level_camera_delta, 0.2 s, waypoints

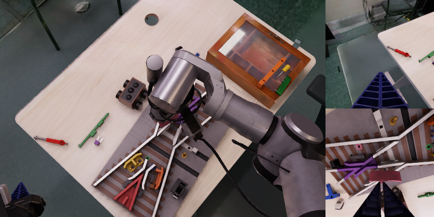R 16 940 321, 1 100 4, -80 3 -60, 7. L -365 909 113, -27 57 78, 94 0 33, 2. Camera 1024, 0 94 34, 100 0 0

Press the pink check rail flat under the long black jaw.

R533504502496497497493 L500500500500500500499
